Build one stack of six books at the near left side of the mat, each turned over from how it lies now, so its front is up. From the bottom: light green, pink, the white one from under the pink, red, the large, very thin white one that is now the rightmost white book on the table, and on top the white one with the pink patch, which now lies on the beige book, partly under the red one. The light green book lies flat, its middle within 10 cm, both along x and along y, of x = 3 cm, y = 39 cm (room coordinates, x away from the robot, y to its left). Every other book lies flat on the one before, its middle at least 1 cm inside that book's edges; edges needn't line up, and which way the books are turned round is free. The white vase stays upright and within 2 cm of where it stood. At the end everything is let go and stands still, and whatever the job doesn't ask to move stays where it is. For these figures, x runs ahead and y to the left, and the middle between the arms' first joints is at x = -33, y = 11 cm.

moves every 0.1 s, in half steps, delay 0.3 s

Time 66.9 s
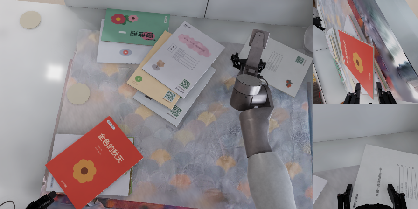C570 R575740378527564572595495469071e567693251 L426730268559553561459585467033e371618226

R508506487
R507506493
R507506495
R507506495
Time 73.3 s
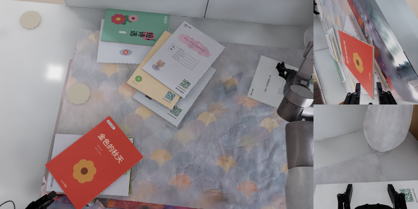C570 R610740369534564569590499456071e583693243 L426730268559553561459585467033e371618226

R454508444499512504500
R452508446499512504500
R457508449498510502500
R455508453500510502500
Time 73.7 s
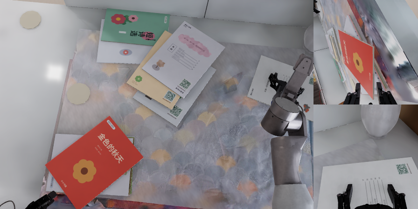C570 R602740357540564565585500448071e576701233 L426730268559553561459585467033e371618226

R464508460500508502500e458518471
R467510466498506502500
R486496484
R498482502
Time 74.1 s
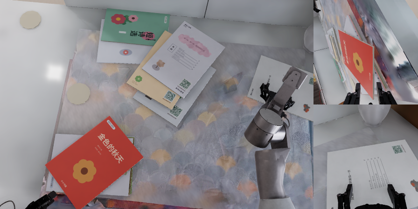C570 R595740349545563563582500442071e570705227 L426730268559553561459585467033e371618226

R505482505
R503490504
hold
hold
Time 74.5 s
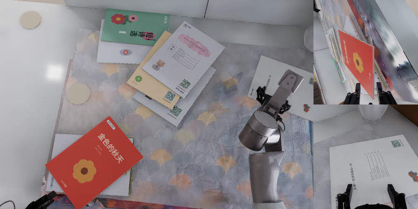C570 R593738347546564562580500441071e566706226 L426730268559553561459585467033e371618226

hold
R516498530496494503500
R534494560495488505500
R555484581494486503500
R559484591492484503500
R559490595492484503500
